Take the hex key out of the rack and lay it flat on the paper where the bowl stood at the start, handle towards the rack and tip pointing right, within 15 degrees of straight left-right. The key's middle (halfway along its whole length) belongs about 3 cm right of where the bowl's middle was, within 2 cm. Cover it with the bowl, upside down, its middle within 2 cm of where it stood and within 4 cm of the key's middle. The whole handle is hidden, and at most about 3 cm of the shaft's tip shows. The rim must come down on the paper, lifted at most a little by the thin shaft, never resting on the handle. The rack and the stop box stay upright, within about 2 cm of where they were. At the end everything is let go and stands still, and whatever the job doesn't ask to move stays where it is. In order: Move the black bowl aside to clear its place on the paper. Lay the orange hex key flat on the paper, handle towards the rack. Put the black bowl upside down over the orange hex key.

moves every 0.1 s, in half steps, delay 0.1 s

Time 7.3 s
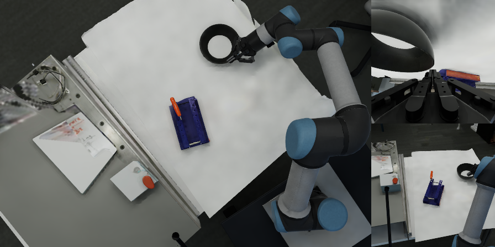C583 R543868362432563463553508416001

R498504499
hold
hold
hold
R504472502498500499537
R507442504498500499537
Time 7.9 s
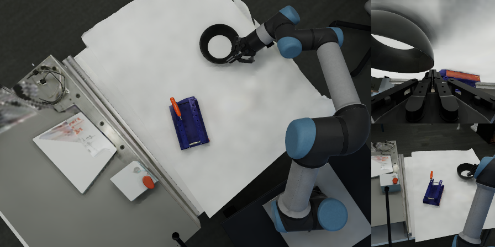C583 R542868362432563463553508416002

R507446504500500500537
R505472503502500501525
R504492502503500499512
R502494501
R502494501
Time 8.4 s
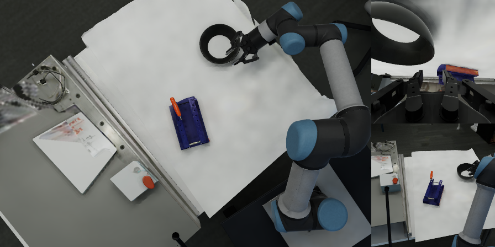C583 R543862362432563462553507416038

R502494501
R500496500
R500496500
hold
hold
